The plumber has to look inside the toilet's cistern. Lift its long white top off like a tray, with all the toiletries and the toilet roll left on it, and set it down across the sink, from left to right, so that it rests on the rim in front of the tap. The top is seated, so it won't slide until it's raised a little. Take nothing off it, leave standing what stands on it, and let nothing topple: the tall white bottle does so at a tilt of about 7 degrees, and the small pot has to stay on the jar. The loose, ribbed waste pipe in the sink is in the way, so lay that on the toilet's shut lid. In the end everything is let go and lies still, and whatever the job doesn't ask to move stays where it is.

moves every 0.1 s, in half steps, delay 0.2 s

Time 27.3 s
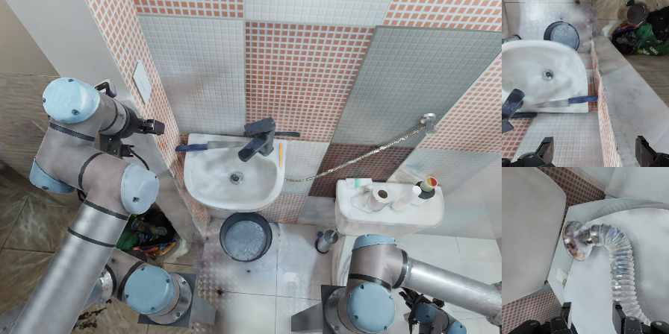C560 R682885298479577561524564427048 L427661373505589546400501509087

R500504500
R500504500
R500504500
R498504500
R496504503
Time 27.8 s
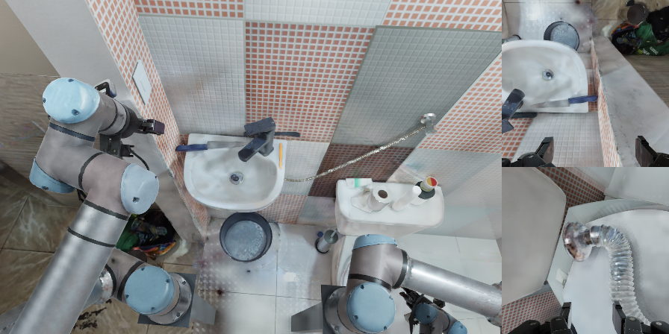C560 R682885298480577560524564427048 L427661373505589546400501509087

R496502503
hold
hold
hold
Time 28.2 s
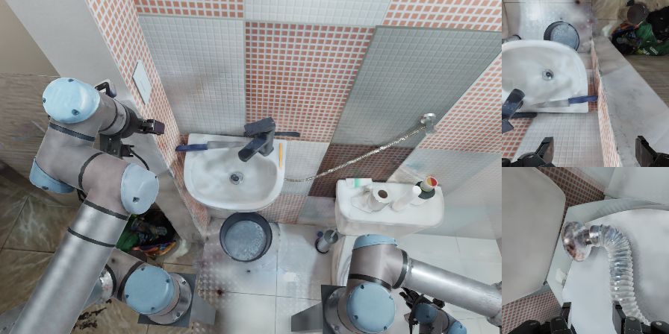C560 R682886298479577560524564427048 L427661373505589546400501509087

hold
R499496506502500502500
R499490525511498502500
R496478552521498502500
R498462582535496501500
R498446611547498503500
R501426636560500504500
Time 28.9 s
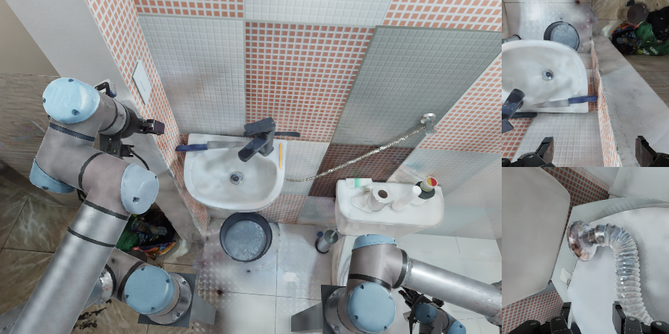C560 R681885301478574563523567430048 L427661373505589546400501509087

R506408654570504504500
R516390664578510505500
R531378665580518504500
R550370659580528504500
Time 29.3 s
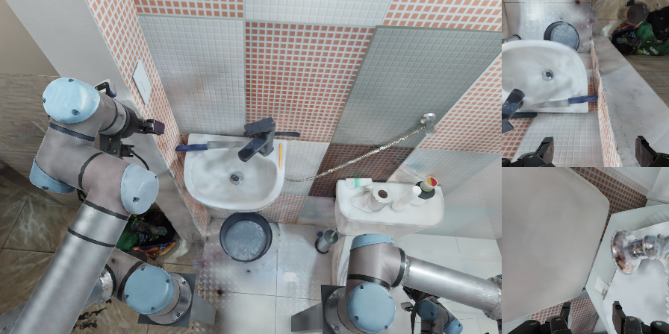C560 R681876316477557579522582447048 L427661373505589546400501509087

R568370648577538507500
R587378631571546508500
R602392612561554510500
R614412592551560510500
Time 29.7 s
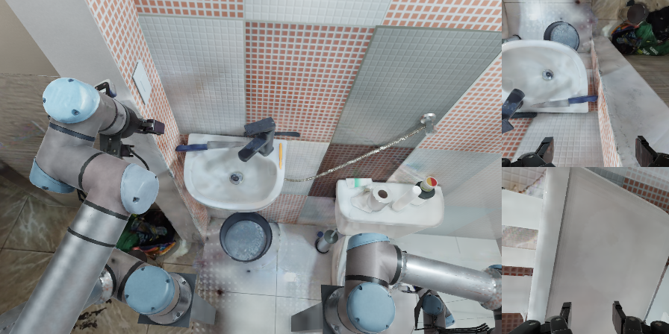C560 R686861336485526595517596476048 L427661373505589546400501509087

R621436574539562513500
R621460555529562513500
R614480541519558515500
R604498528509554515500
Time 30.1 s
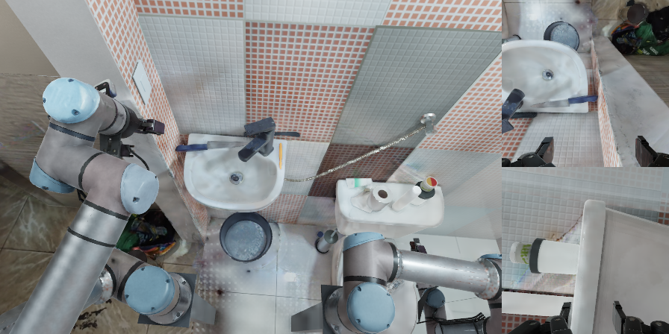C560 R699849349507503600509600496048 L427661373505589546400501509087

R589512517503548514500
R571518510498538511500
R550518504498528509500
R531512502497518505500
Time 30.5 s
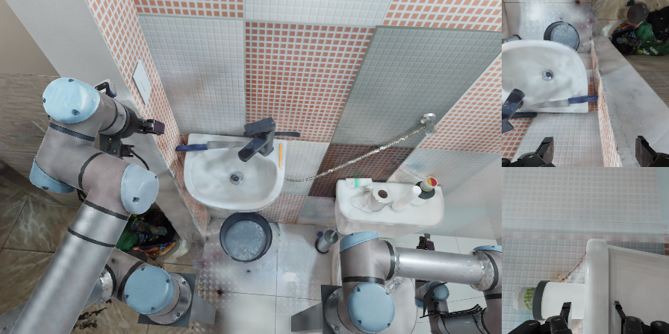C560 R711848353530498595502600502048 L427661373505589546400501509087

R518508500498510502500
R510504500
R506502501
hold
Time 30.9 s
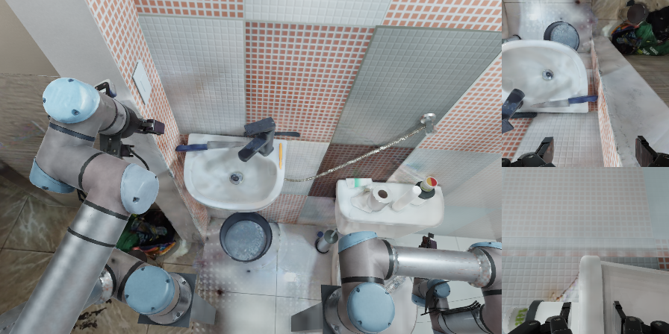C560 R716849353538500592500600500048 L427661373505589546400501509087

hold
L503502504500502502500
L511510514501508506500
L525522532502518512500
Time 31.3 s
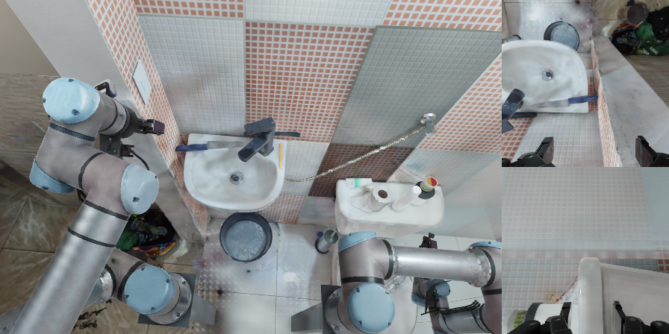C560 R717850353539500592500600500048 L427661373505589546400501510087

L543538553504530520500
L565556573505542527500
L587572589507554535500
L610588601509564543500
L631604604510576551500
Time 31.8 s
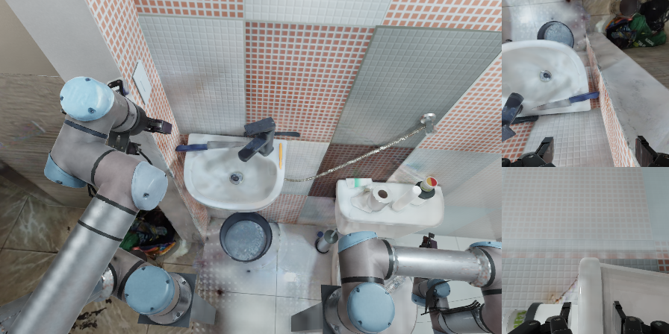C560 R717850353539500592500600500048 L432665378504588547402493520087

L651620603514584558500
L670634595515592564500
L684644584518598570500
L694652565519602574500
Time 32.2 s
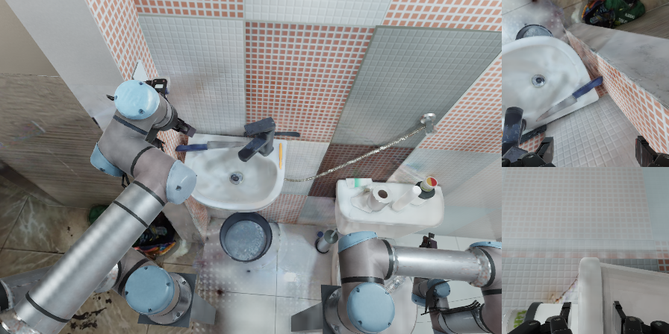C560 R717850353539500592500600500048 L446677391501587550416473547087

L701658546520606578500
L703660525522608579500
L700660503522608581500
L692656482525606583500
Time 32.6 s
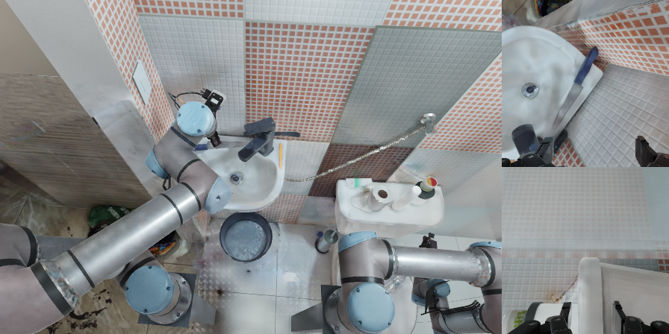C560 R717850353539500592500600500048 L469695400498582557454449572087

L682648462527604582500
L667638446529600582500
L650628433530596580500
L632614425531590575500
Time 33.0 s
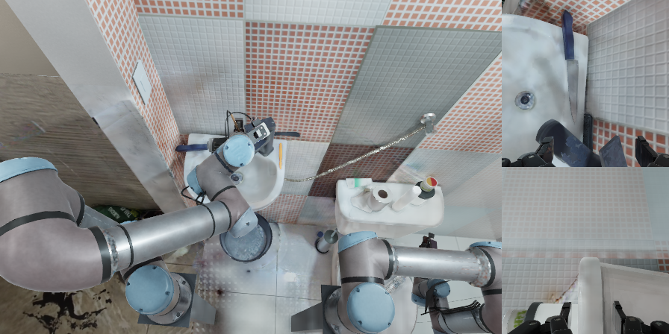C560 R717850353539500592500600500048 L493714399498575566509435575087

L615602420531584571500
L596586420529576566500
L579572423528568560500
L564560430525558554500
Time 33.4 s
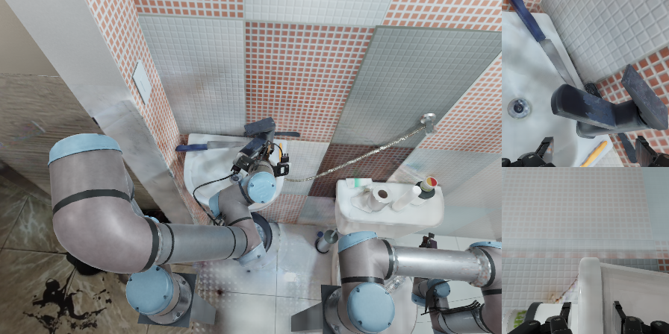C560 R717850353539500592500600500048 L510728391503566575556437554087

L549548439523548546500
L537536450520538537500
L526524464513528526500
L516514476509518516500
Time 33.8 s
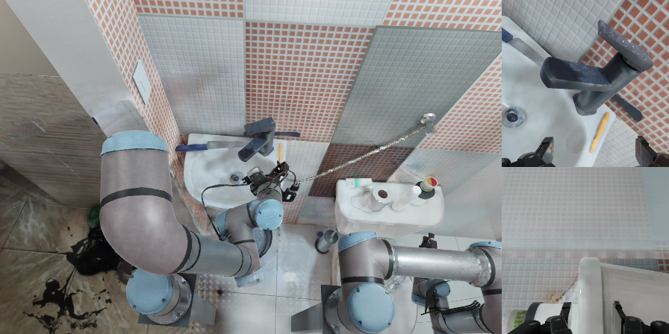C560 R717850353539500592500600500048 L518736383508559580580448530087

L509508486506510509500
L505504493503506505500
L501502496
hold
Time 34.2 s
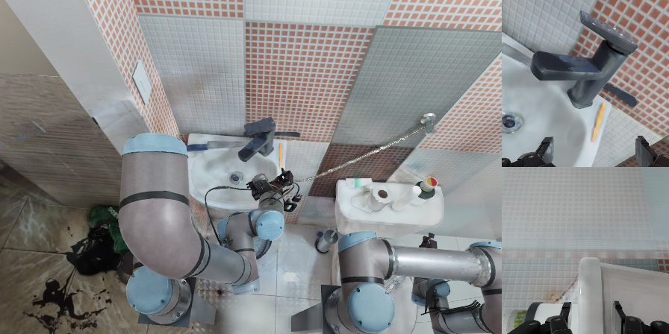C560 R717850353539500592500600500048 L521738379511556582586454520087

hold
L500502502
L502502510503498505500
L503504524509494515500
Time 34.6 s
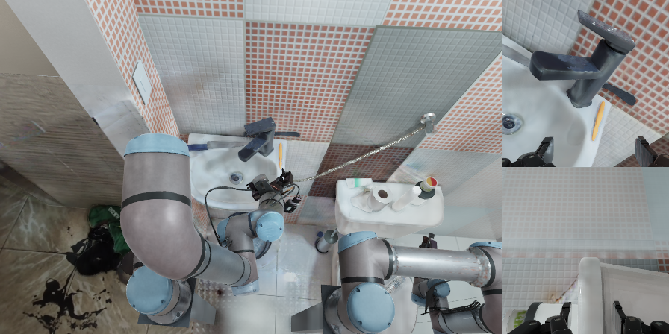C560 R717850353539500592500600500048 L521738379511556582587455519087

L505504538517490523500
L509506553523488536500
L515506566531486545500
L523506577538486556500
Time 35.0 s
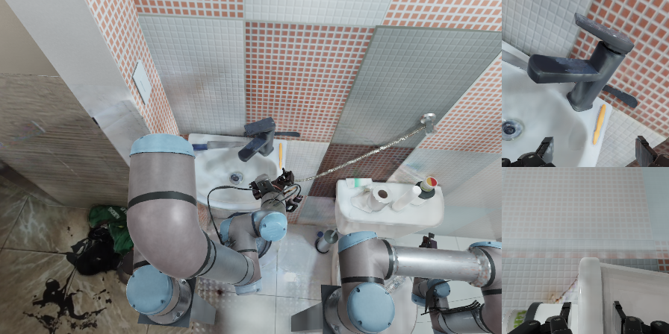C560 R717850353539500592500600500048 L521739381507554584589459519087

L533504585543486565500
L547504591550488576500
L563504593553492583500
L584508593557496591500
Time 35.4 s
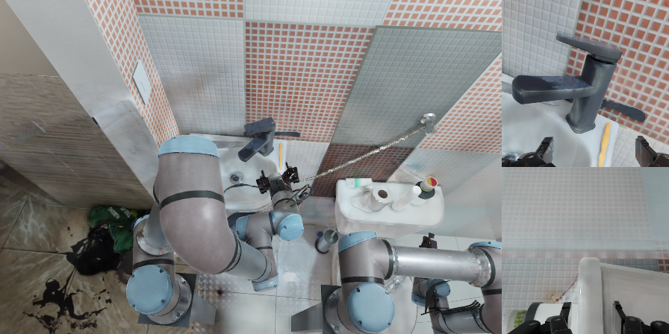C560 R717850353539500592500600500048 L524740390491540591595476520087

L606516591558502597500
L629528584559508602500
L654548577560516606500
L675574569556524609500
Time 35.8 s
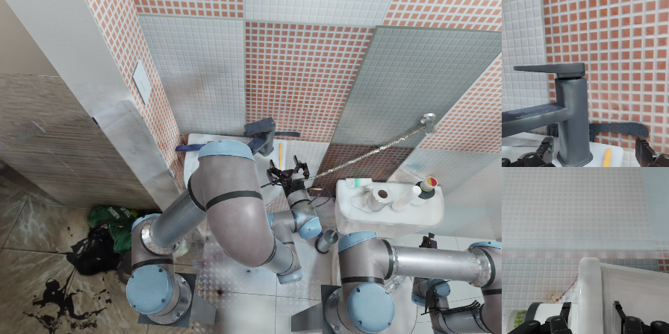C560 R717850353539500592500600500048 L533741401479512597598508520087

L693604559554530609500
L707640548549538611500
L662620533535530583500
L664648524531536584500
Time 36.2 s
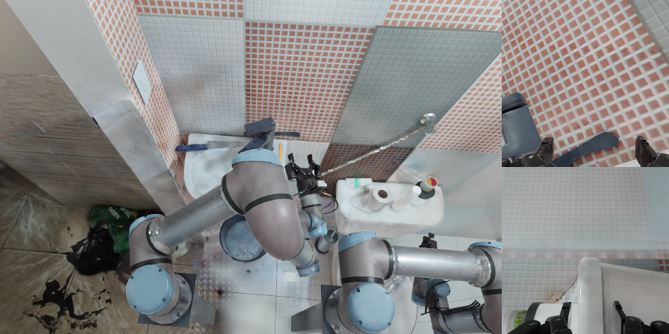C560 R717850353539500592500600500048 L553748409489480597587546519087

L662680515527540582500
L666720506523546587500
L629684503516538570500
L623710492512540571500
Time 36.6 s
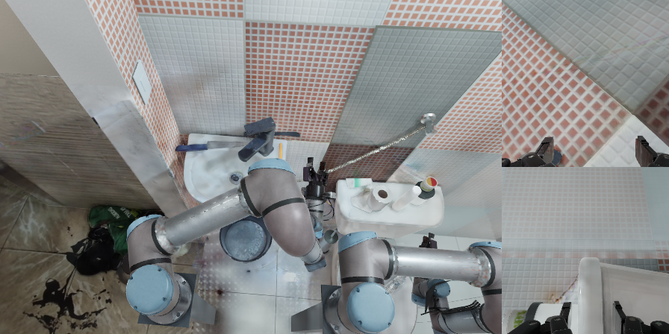C560 R717850353539500592500600500048 L574765413514466593567572516087

L611730484510544569500
L585686485507534554500
L577710477503538556500
L567724466501540555500
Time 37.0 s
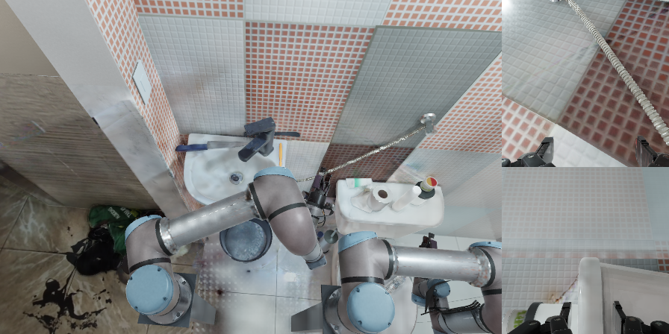C560 R717850353539500592500600500048 L590790412540469586544589511087

L557744458497542558500
L546750452495542556500
L531736449492540553500
L517708452493536544500
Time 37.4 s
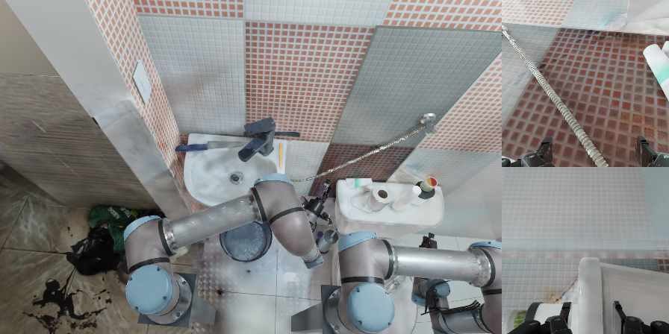C560 R717850353539500592500600500048 L599816408560480577524597507087

L506670458493528536500
L500624469493520526500
L498580482495512515500
L498546490498506509500
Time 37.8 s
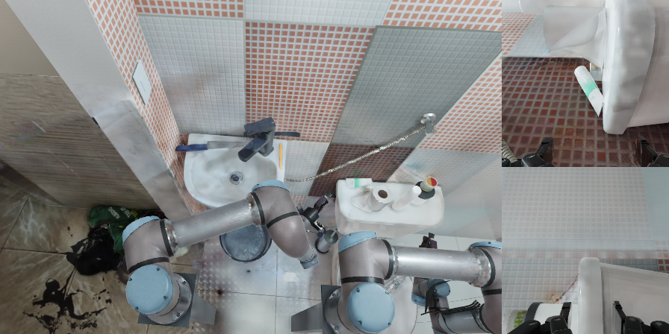C560 R717850353539500592500600500048 L602842402574495567505600502087

L498524498
L498512500
L498504502
L499502504
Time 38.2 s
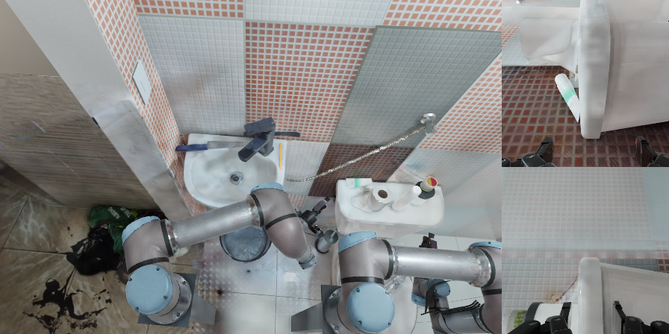C560 R717850353539500592500600500048 L602849400577500564500600500087

hold
hold
hold
hold
hold
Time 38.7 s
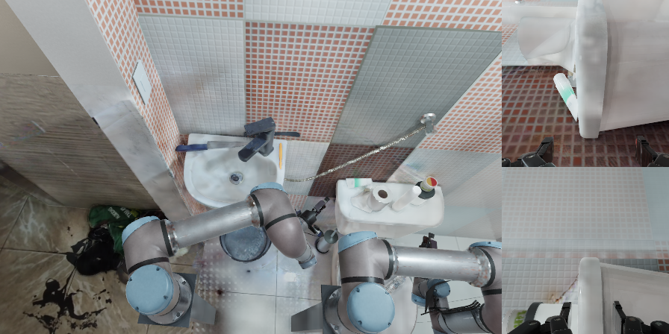C560 R717850353539500592500600500048 L602850400576500564500600500087

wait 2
R501498506 L507496507500500500463
R504498511 L515494515500498500463
R508496519 L523492524500498500463
R509496523 L529490531500496500490
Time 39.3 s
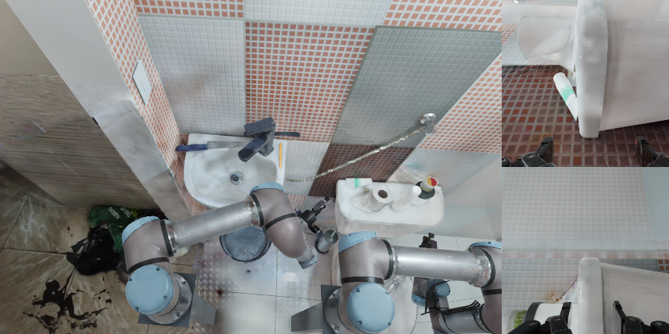C560 R717850353539500592500600500048 L602850400576500565500600500087

R511496526 L531494535500496500476
R511496526 L532496537500494500492
R514498528 L532498537
R513498526 L531498535
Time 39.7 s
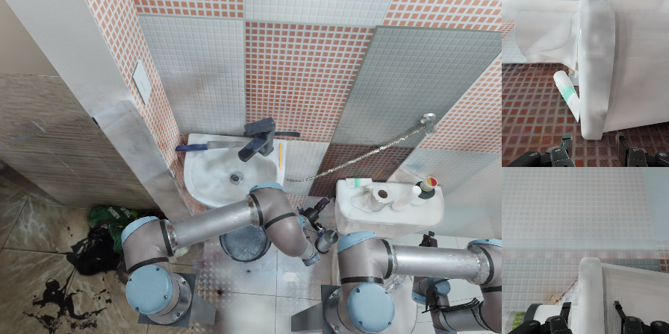C560 R717849356539500592500600500048 L605849404576500565500600500051

R510498520 L524500526
R508498519 L523500524500496500500
R508500519 L521500524
R508500519 L521500524
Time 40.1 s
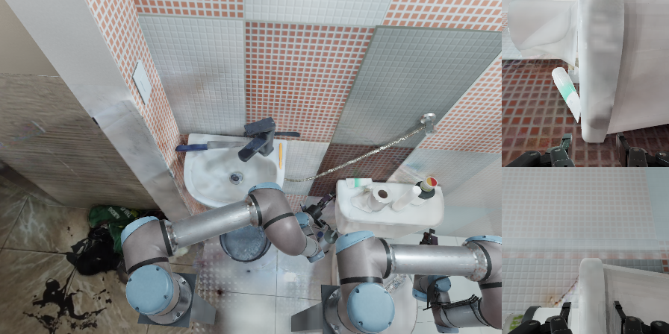C560 R719849358539500592500600500048 L609848408574500567500600500051

R508500519 L521500524500496500500
R507500517 L519502523
R505500517 L518502521
R505500513 L514502518500496500500
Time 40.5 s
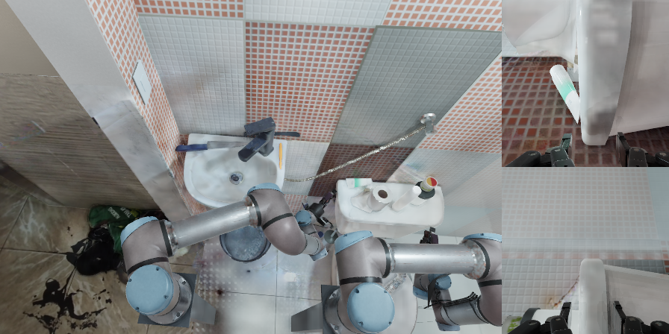C560 R720849360539500592500600500048 L611848411574500568500600500051

R503502514 L513502516
R502502512 L511500514
R502502512 L511500512
R502502510 L511500512
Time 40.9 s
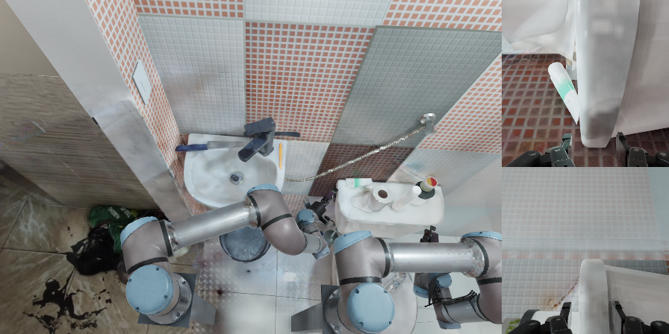C560 R721849362539500592500600500048 L613848413573500569500600500051

R502502510 L510500510
R500502510 L508502511500498500500
R500502508 L508502509
R500502508 L508502509
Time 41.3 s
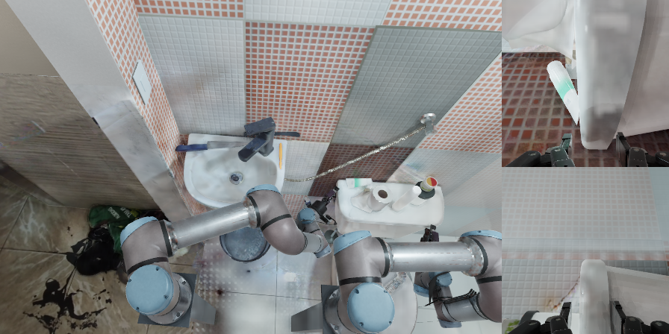C560 R721849363539500592500600500048 L614848414572500569500600500051

R500502508 L505500507
R499504506 L505500507
R499504506 L505500507
R499504506 L505500507
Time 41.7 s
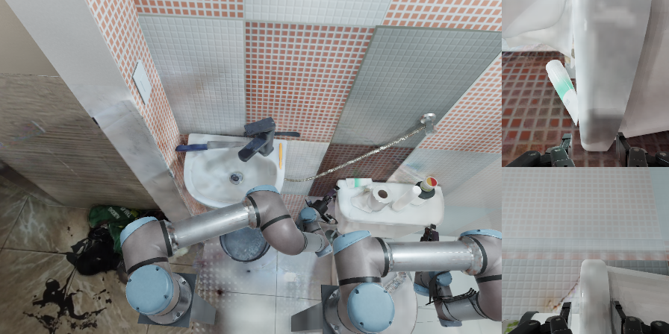C560 R722849364539500592500600500048 L615848415572500570500600500051

R499504506 L505502507
R499504506 L505502507500498500500
R499502506 L505502505
R499502506 L505502505
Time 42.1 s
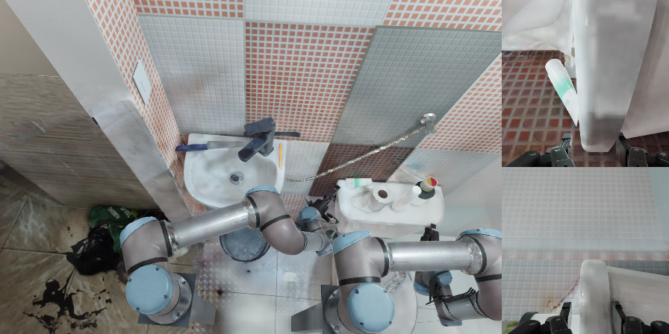C560 R722849364539500592500600500048 L616848416572500570500600500051

R499502506 L505500505
R499502506 L505500505
R499502506 L505500503
R499502504 L503500504
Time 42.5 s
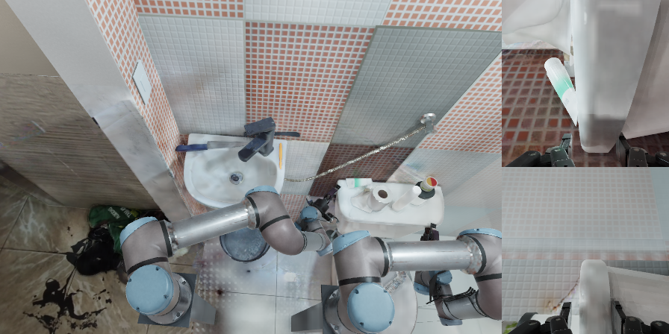C560 R722849365539500592500600500048 L617848417571500570500600500051

R498504502
R498504502
R498504500
hold
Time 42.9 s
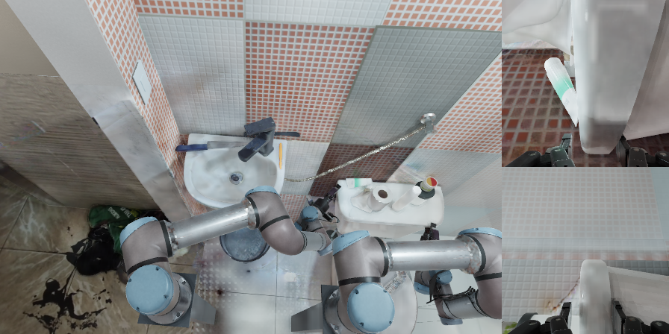C560 R722849365539500592500600500048 L617848417571500570500600500051

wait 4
R500498498 L500498498
R500496498 L498494498
R500496498 L498492498
R502496498 L500488500
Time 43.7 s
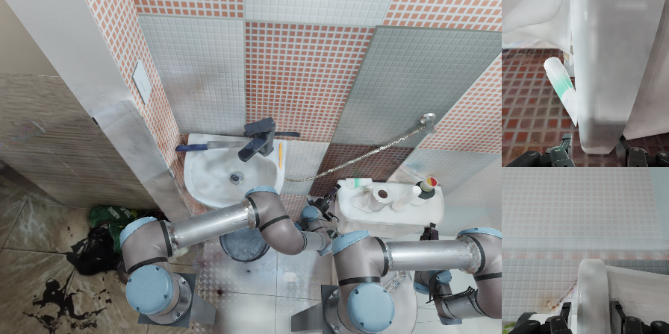C560 R722849366539500592500600500048 L617848417571500570500600500051

R504496497 L504482501
R504496499 L504482501500500500500
R504496499 L504482501500500502495
R502496500 L504482501500500502495
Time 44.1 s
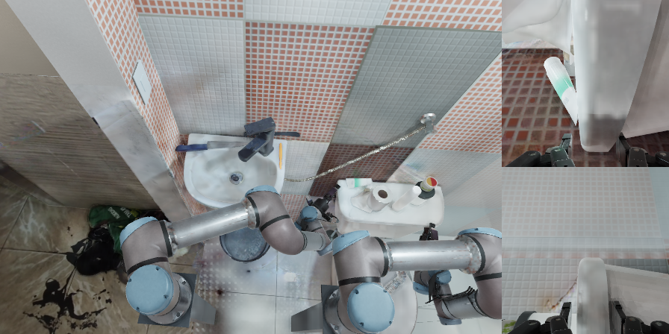C560 R721849365539500592499600500048 L616848417571500570500600500051

L504482501500500502493
L504484501
L504482501500500502500
L504480501
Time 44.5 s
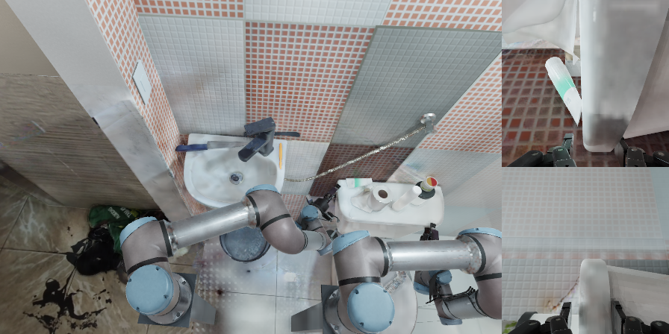C560 R722849365539500592500600500048 L616847417571501570499600500047

L504478501501500504500
L504478501
L508480500
L511482502
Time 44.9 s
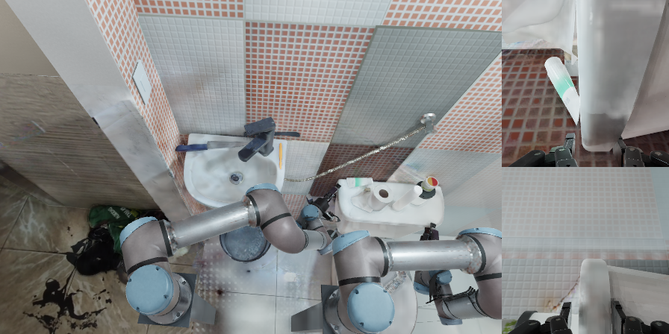C560 R722849365539500592500600500048 L616846417571502570497600500044

L513484502
L515486501
L516486499
L518486498
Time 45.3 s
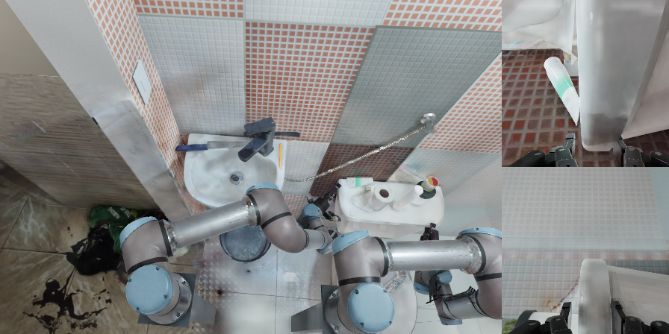C560 R722849365539500592500600500048 L616845417571503570496600500044

L518486498
L516488499
L514490499
L514492497
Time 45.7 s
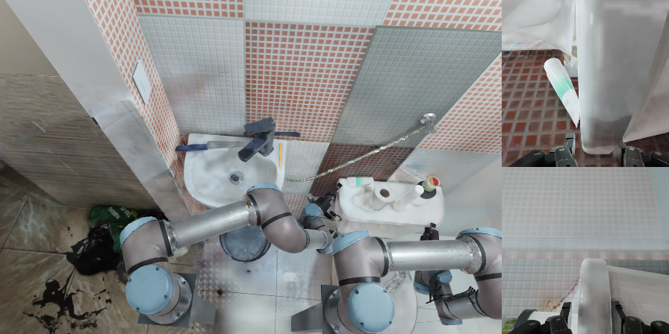C560 R722849365539500592500600500048 L618844417571503571496600500044

L514492497
L514494497
L514494497
L512494498
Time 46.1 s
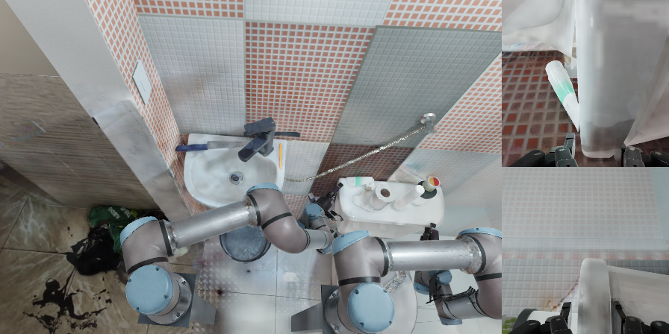C560 R722849365539500592500600500048 L619843417571503571496600500044

L512494498
L511496496
L511496496
L511496496
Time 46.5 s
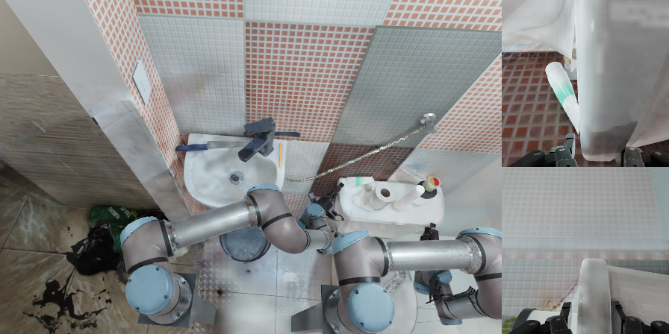C560 R722849365539500592500600500048 L620843417571503571496600500044

L510496498
L508496498
L506496499
L506496499
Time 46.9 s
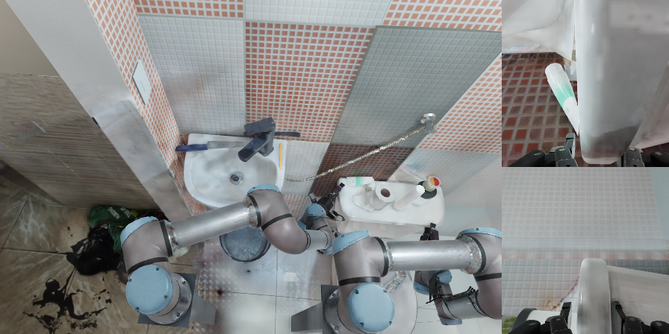C560 R722849365539500592500600500048 L620843417571503571496600500044

L506496499
L505496497
L504496497
L502496498
L502498500
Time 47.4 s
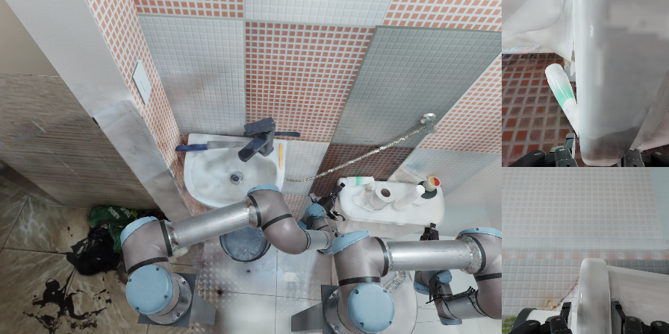C560 R722849365539500592500600500048 L621843417571502570496600500044

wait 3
L500496500500500500460
R502498500 L500498500500500500460
L500498500500500500460
R500498500
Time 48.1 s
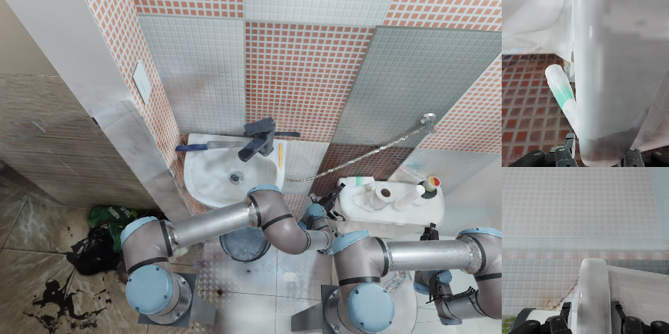C560 R722849365539500592500600500048 L621843417571502570496600500044

R500496500 L500498502500500500464
R502496500 L500498500500500500464
R502494500 L500498500502500500464
R502492500 L500498500504500499490
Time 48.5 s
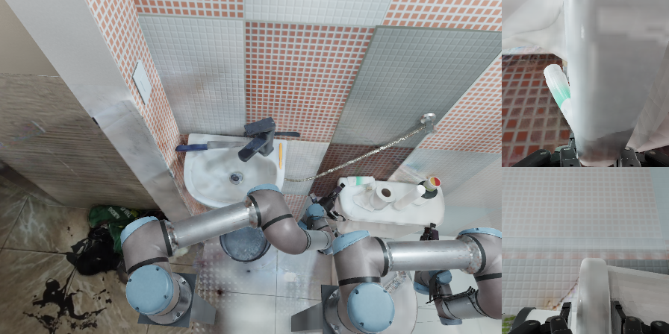C560 R722849365539500592500600500048 L621843417571502570496600500036

R502494500 L500498500506500499490
R500494500 L500500498508500498490
R500494500 L500502498508500498490
R500492500 L499506496508500498490
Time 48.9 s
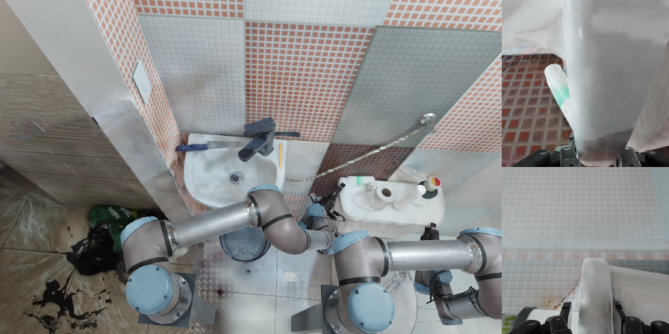C560 R722848365539500592500600500048 L621842417571501571497600502036

R500492500 L499506496510500498490
R500490500 L497508495509500496490
R502488500 L499508494507500496490
R502486500 L497508496
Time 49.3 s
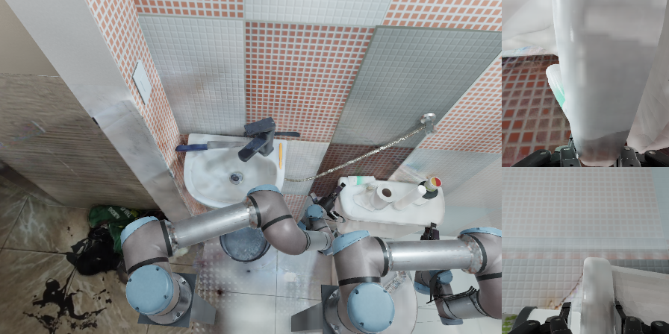C560 R722847365539500592500600500048 L621842417571498571498600505036

R502484500 L497508496501500496490
R500484500 L497508496
R500486500500500500495 L497508496
R500486500500500500495 L497508496
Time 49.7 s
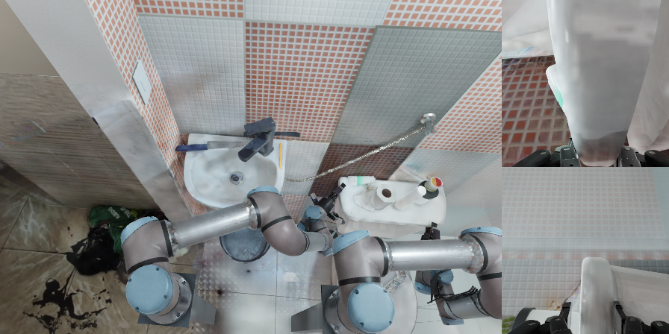C560 R722846365539500592500600500048 L622841417571495571500600508036

R504490507500500500495 L498506498
R507494515 L498506498
R507496515 L498506498
R508498521 L498506498
